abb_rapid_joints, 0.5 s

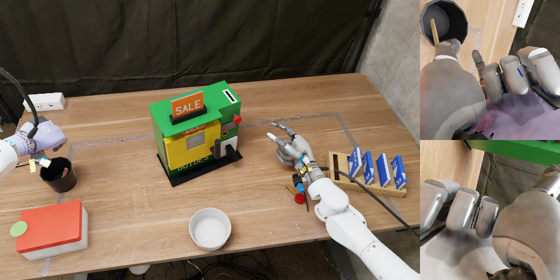R joints -51 -28 -21 -75 36 15 -3, 641 -208 116, 53 85 7, -75 42 52, 95, tips -76 -106 229, -77 -221 229, -30 -142 132, -9 -145 129, 10 -152 121. L joints 24 68 28 -77 66 -37 -3, 645 443 157, 31 43 -85, 90 -42 11, 25, tips -55 155 215, -53 189 216, -24 157 120, -4 160 116, 15 166 107. Camera 35 94 876, 62 -11 -77, -18 -98 0
T_ROB_R: MoveAbsJ [-51.0,-27.5,-21.0,-75.1,36.1,14.7,-2.9], vmax, fine, tool0;
T_ROB_R: g_MoveTo 95.0;
T_ROB_R: Set_thumb [-76.0,-106.4,229.3];
T_ROB_R: Set_index [-77.1,-220.7,228.9];
T_ROB_R: Set_middle [-30.1,-141.9,132.1];
T_ROB_R: Set_ring [-9.4,-144.7,128.5];
T_ROB_R: Set_little [9.5,-152.0,120.9];
T_ROB_L: MoveAbsJ [24.1,68.2,28.2,-77.3,65.5,-36.6,-3.2], vmax, fine, tool0;
T_ROB_L: g_MoveTo 25.1;
T_ROB_L: Set_thumb [-54.7,155.1,214.9];
T_ROB_L: Set_index [-53.4,188.9,215.8];
T_ROB_L: Set_middle [-24.5,157.5,119.7];
T_ROB_L: Set_ring [-3.6,159.5,116.0];
T_ROB_L: Set_little [15.3,165.5,107.4];

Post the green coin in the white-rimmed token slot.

T_ROB_L: MoveAbsJ [24.5,70.5,26.4,-81.1,61.7,-36.9,-7.0], vmax, fine, tool0;
T_ROB_L: g_MoveTo 28.0;
